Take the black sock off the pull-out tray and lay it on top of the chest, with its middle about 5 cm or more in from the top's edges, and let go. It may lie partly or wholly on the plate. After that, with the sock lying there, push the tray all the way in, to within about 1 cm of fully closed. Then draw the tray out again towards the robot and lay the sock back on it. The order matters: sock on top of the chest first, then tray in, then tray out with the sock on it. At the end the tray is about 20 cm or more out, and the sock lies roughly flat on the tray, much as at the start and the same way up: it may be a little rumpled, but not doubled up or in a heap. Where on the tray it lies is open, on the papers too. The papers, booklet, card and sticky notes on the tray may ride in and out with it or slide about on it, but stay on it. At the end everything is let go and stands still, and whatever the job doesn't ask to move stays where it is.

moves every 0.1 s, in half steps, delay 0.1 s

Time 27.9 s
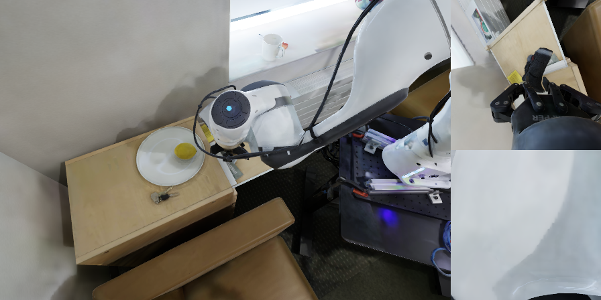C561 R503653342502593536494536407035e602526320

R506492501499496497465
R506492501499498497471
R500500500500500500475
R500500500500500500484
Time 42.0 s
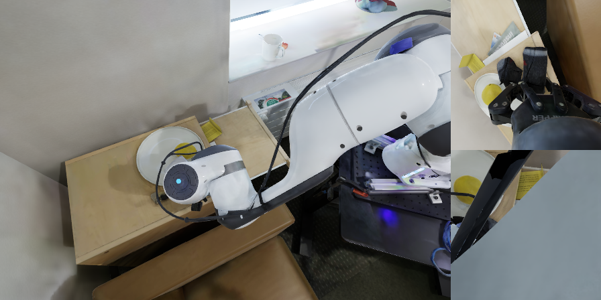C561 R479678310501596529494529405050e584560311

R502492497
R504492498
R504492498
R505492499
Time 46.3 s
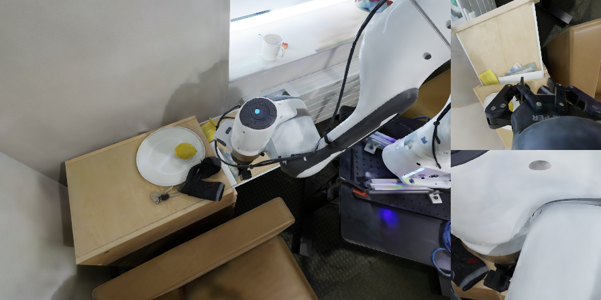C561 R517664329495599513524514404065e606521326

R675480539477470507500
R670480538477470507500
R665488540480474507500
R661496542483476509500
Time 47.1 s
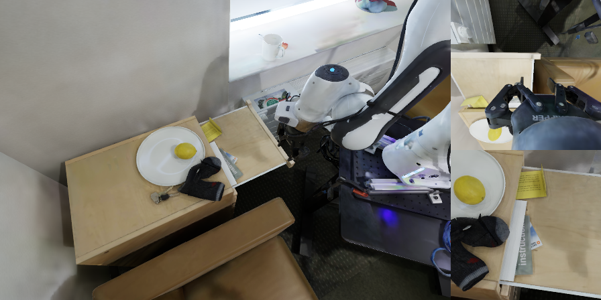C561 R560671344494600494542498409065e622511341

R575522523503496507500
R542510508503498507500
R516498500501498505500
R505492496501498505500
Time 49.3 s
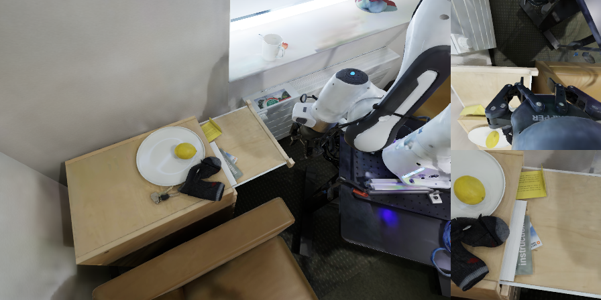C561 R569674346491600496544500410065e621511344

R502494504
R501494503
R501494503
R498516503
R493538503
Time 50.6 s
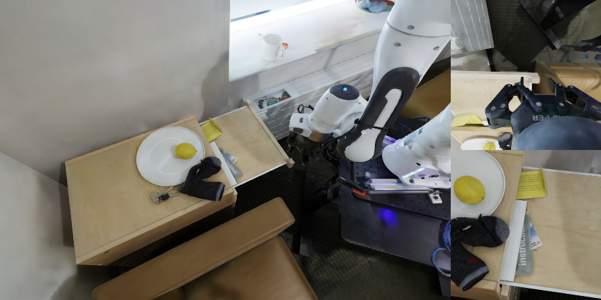C561 R569687346491599495544500410065e607522350

R486530503
R488528505
R489526503
R491522504
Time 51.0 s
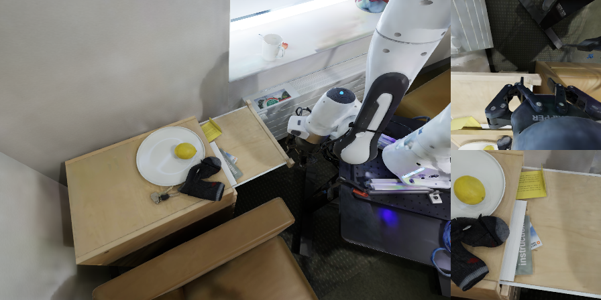C561 R568690345491599495544500410065e605525351

R490516506
R491512507
R491508507
R492508505
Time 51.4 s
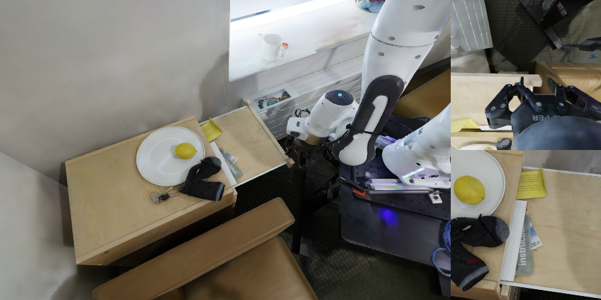C561 R568691345491599495544500410065e603526351

R492506505
R492506505500500500460
R492506505500500500460
R492506505500500500460
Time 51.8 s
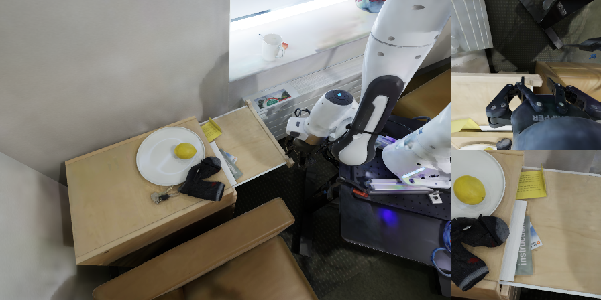C561 R568691345491599495544500410052e603526351

R492506505500500500460
R495508501501498498460
R496508500499498497460
R496508500499498497460
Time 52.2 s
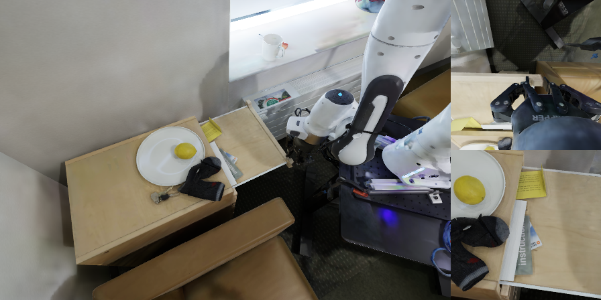C561 R568691346490599496543501410041e603526351

R496508500499498497460
R496508500
R496508500
R496508500
R496508500
R496508500
R496508500
R496508500
R496508500
R496508500
R496508500
R496508500
R496508500
R470508487
R444508473
R419508461
R400508450
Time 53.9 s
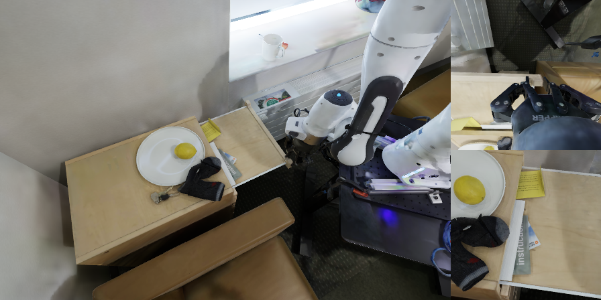C561 R565691345490599496544501410040e602526349

R403508452
R400508450
R400510450
R410510456
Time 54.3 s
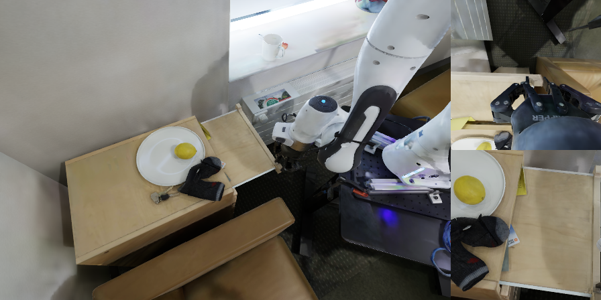C561 R551691338490599496544501410040e600528341

R407510454
R403510452
R412510457
R408510455
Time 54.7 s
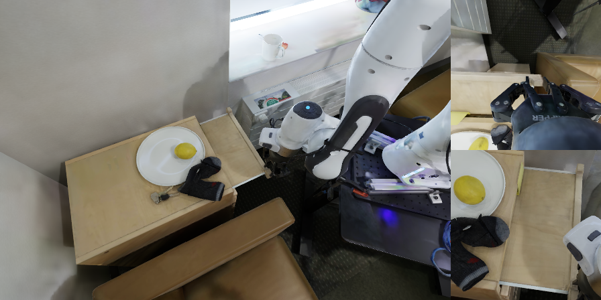C561 R541691333490599496545500410040e598529336

R405510453
R412510457
R407510454
R403510452
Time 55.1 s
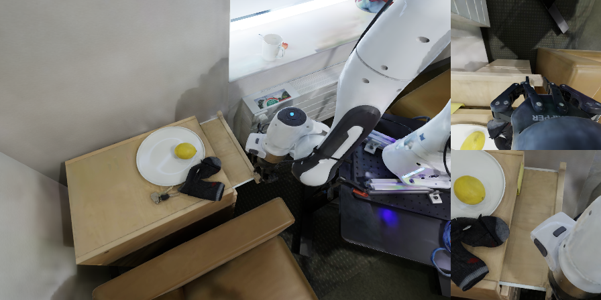C561 R530691327490599495545500411040e595532331

R415510459
R413510458
R419510461
R432510466
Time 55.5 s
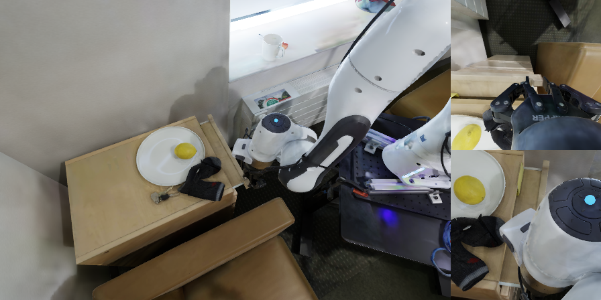C561 R520691322490599495545500411040e593536327

R437512469
R444512473
R451512478
R462512482
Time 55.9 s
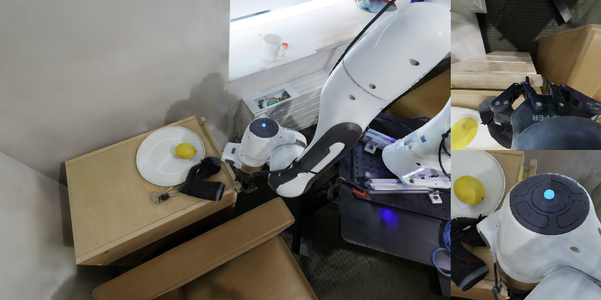C561 R513691318489599494545500411040e591538324

R465512484
R470512487
R472512488
R470512487
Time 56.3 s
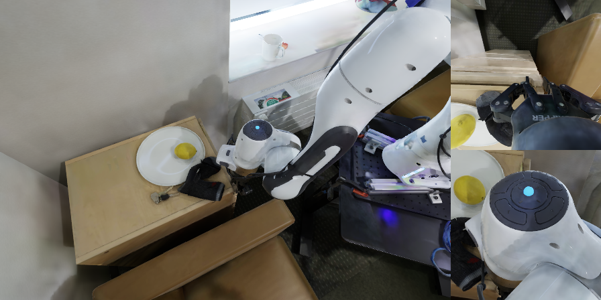C561 R510691317490599494545499411040e590540323

R467512485
R462512482
R462512482
R462512482
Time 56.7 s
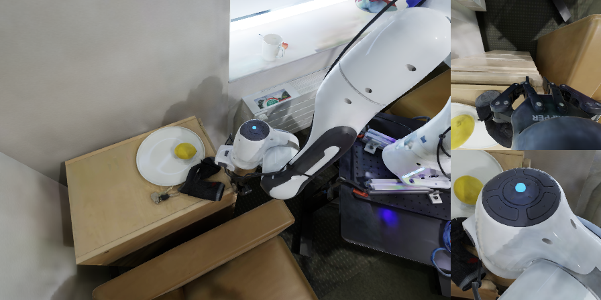C561 R510691317492600495545499411040e590540323

R462512482
R462512482
R462512482
R462512482
R462512482
R462512482
R490512497
R519512511
R553512529
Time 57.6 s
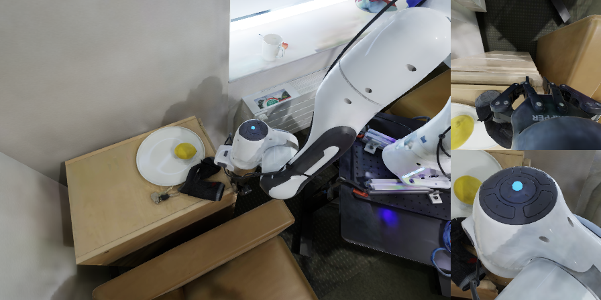C561 R510691317492600495545499411040e591540323

R589512546
R623512564
R650512577501502494490
R663512585502502492490
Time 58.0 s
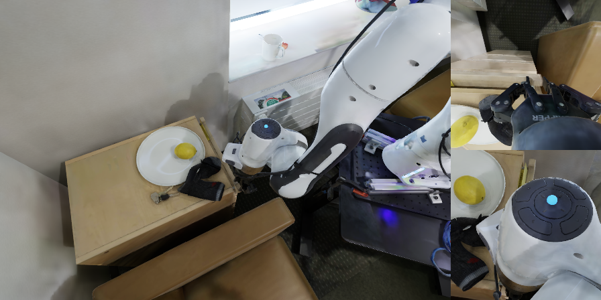C561 R517691320487599495544501410039e592537326

R668512589502502492490
R668512589501502491490
R667512587501502491490
R665512586501500491490
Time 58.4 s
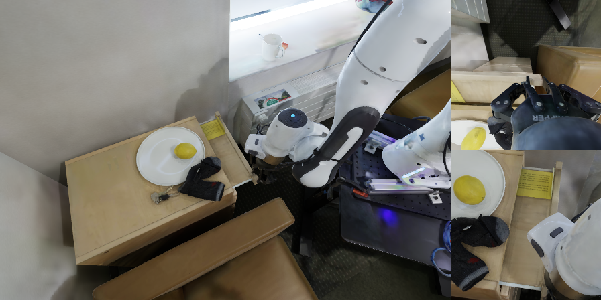C561 R535691330487599495544501410039e596531334

R662512584501500491490
R660512583501500491490
R658512582501502491490
R652512581501502491490
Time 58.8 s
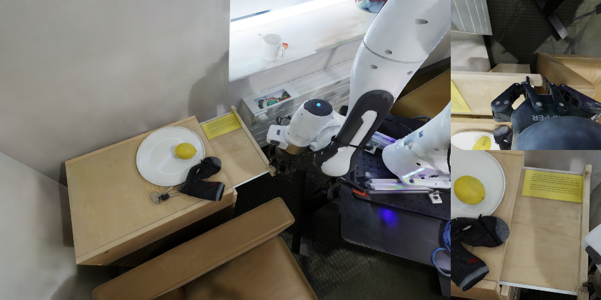C561 R554691339488599495544501410039e600528344

R647512578500502493490
R611512559500502493490
R576512541500502493490
R545512527499502495490
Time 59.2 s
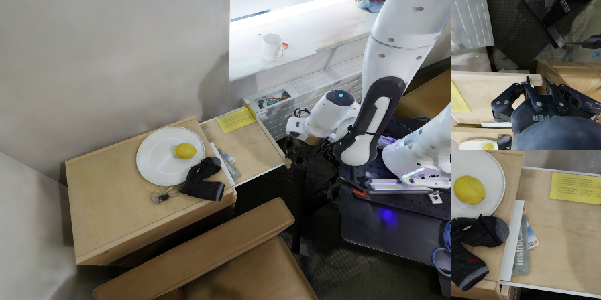C561 R569691346489599496544502410039e603526351

R524512514
R518512513
R518512513
R518512513
R518512513
R518510513499502495530
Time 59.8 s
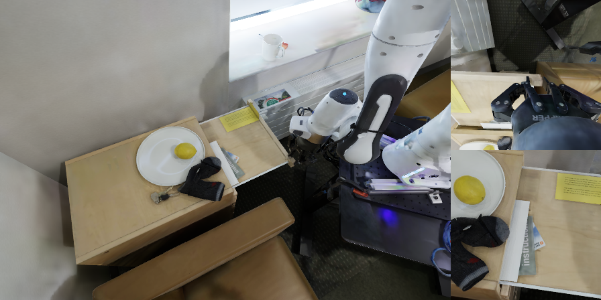C561 R570691347489599496544502410038e604526352

R518510513499502495530
R518508513499502495530
R515506509498500496522
R514474508498500496514
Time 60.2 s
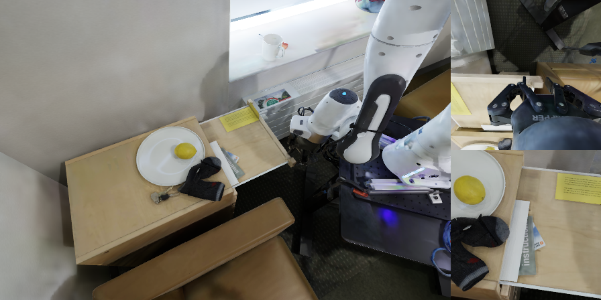C561 R571691348490599496543501410063e604526352

R515442506499498497505
R493404496
R471370485
R435368468
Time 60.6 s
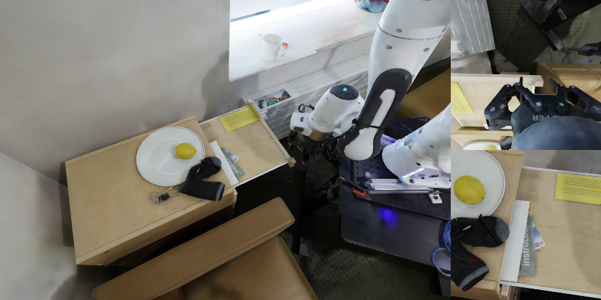C561 R569685348490599496544500410069e610521350

R410378456
R391398445
R376414438
R371430439499506497500
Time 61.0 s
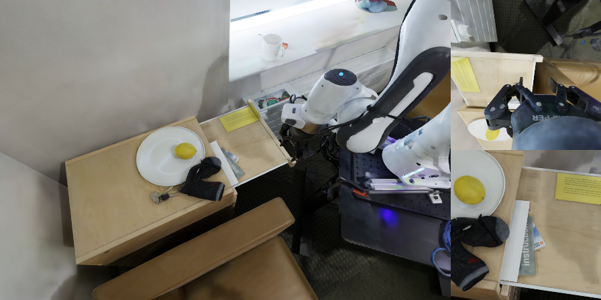C561 R554669341489599495546501411069e620512341

R367440446500508496500
R365452450501516494500
R359462451502520492500
R354480448502528489500
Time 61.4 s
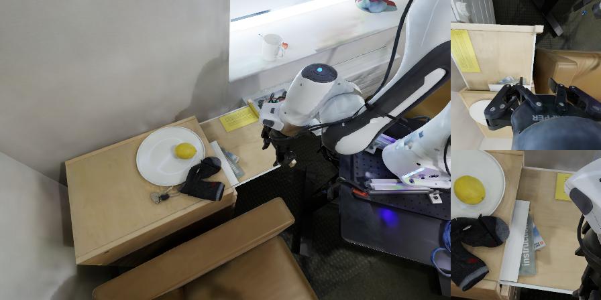C561 R534659332489599495542500409069e619512336

R350498448503534488500
R347510448504538486500
R344516449505540487500
R341518450505542487500
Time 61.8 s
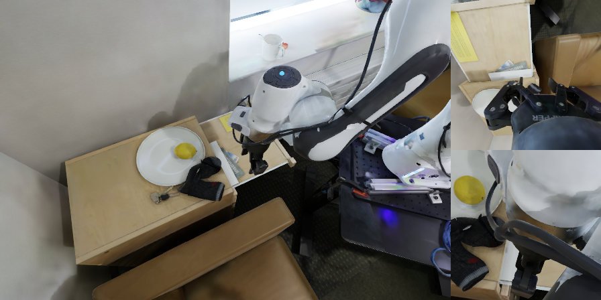C561 R514656322492600495527497404069e610518332

R340518452507542488500
R338516452507542488500
R336516451510542487500
R345516455509540489500
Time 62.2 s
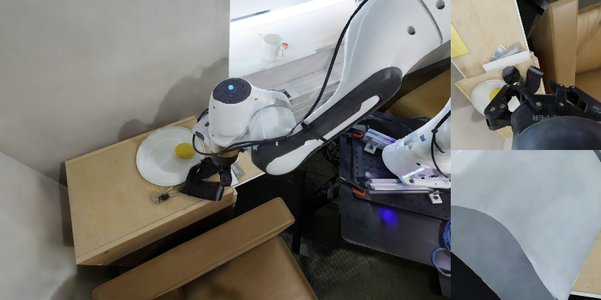C561 R493656313496600496508496400069e597530327

R355516458509538489500
R396518475510528492500
R433518491509518493500
R465516500508510495500
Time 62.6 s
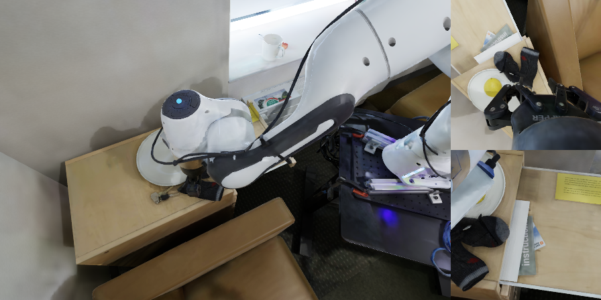C561 R477657307499600497495497400069e588543324

R484510507507508497500
R493504508507506497500
R499500506507506497500
R500500504507506497500
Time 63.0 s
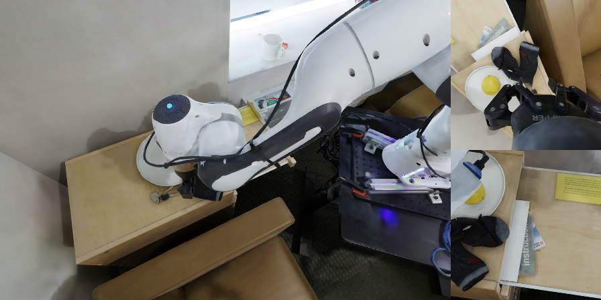C561 R475658307499600497494497400069e586547323

R501500505508506495500
R503502507508506495500
R503502507508506495500
R501504505507506497500
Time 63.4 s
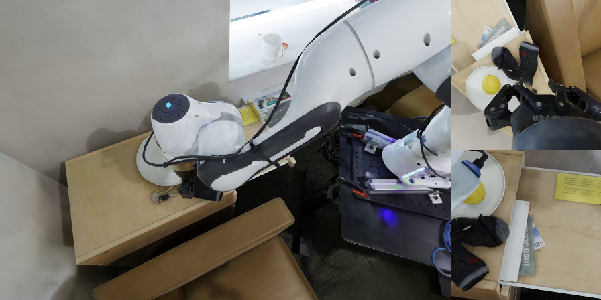C561 R475658307499600497494497400069e586548323

R501504505507506497500
R501504505507506497500
R501504505507506497500
R501504505507506497500
R501502505507504497500
R501502503507504497500
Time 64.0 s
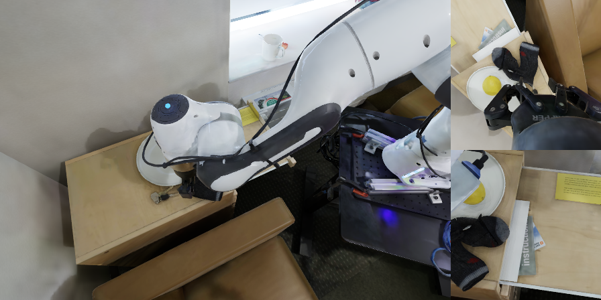C561 R475658308500600498492498400069e586548323

hold
R500500504
R499500506
R500500507
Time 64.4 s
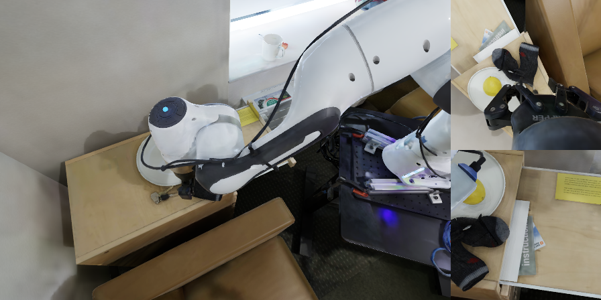C561 R475658307500600499491499400069e586549322

R500500507
R501500505
R500500504
R500500504
R501508505510500499500
R503516507517500499500
R505528508527502497500
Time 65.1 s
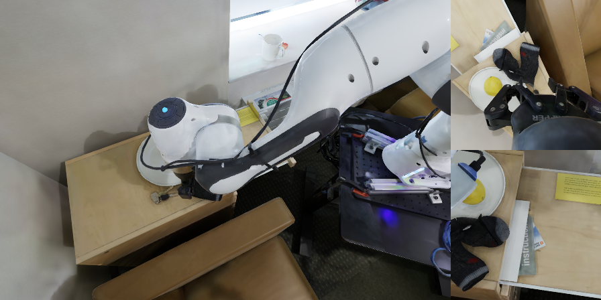C561 R475659308501600502491502400069e586550320

R505538508537502496500
R503548507541504497500
R500554507544504496500
R496566507534502497500
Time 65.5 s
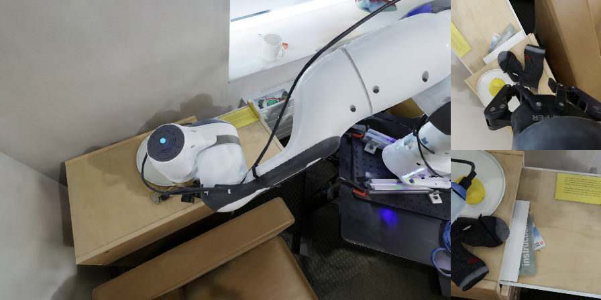C561 R477665309503598520490520403069e585555315

R492574509526502499500
R488556512515500502500
R489532514509500501500
R489510514
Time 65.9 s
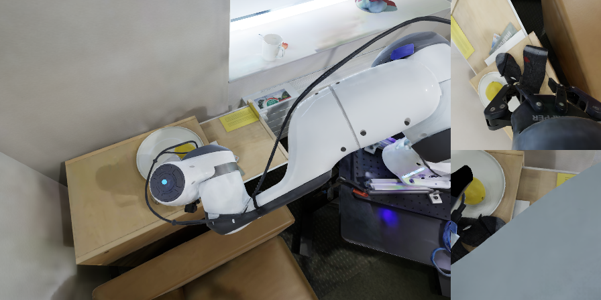C561 R477675309504595530489531405069e583563310

R489494510
R493492508
R499494506
R500498507
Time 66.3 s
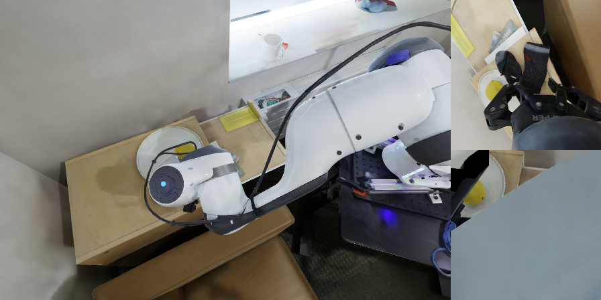C561 R476674309504595531489531405069e583565310

R500500507
R502500508
R500500507
R500500507
R500500507
R500502507
R502502508
R501502505
R501502505
R501500505
R501500505
R501500505
R501500505
R501500505
R501500505
hold
